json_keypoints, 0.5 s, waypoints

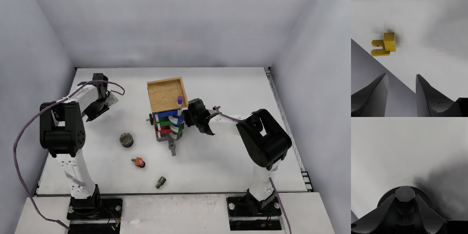R 414 -55 37, 70 12 -70, -69 -14 -71, 16. L 387 404 59, 16 46 -87, -62 -64 -45, 27. Camera -109 9 852, 53 -2 -85, -2 -100 1
{"right": {"points": [329.6, -70.0, 120.7, 426.6, -52.7, 49.7, 401.7, -57.7, 23.9]}, "left": {"points": [368.0, 348.0, 163.6, 372.2, 388.7, 48.3, 401.3, 418.8, 69.6]}}

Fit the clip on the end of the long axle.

{"right": {"points": [329.0, -67.8, 120.2, 421.6, -52.0, 44.9, 408.1, -54.5, 30.4]}, "left": {"points": [370.8, 359.1, 158.3, 375.1, 408.3, 46.5, 402.8, 437.2, 69.9]}}
